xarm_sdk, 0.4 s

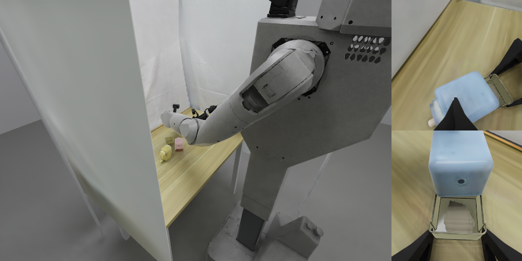R 668 -227 18, 59 60 -55, 71 -70 0, 52. L 726 -152 87, 32 -76 -57, -92 -38 -1, 0. Base. Head 0 64. Camera -122 733 826, 50 -65 -57, -79 -61 0
right.set_servo_cartesian([668.0, -227.4, 17.7, -179.7, -56.8, 45.0])
right.set_gripper_position(487)
left.set_servo_cartesian([725.8, -152.4, 86.5, -179.3, -55.5, -68.1])
left.set_gripper_position(0)
base.move(0.0, 0.0, 0.0)
head.move(0.0, 64.4)

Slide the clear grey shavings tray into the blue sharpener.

right.set_servo_cartesian([678.5, -222.7, 17.6, -179.7, -56.7, 50.9])
right.set_gripper_position(388)
left.set_servo_cartesian([724.0, -151.1, 81.9, -179.8, -54.3, -67.5])
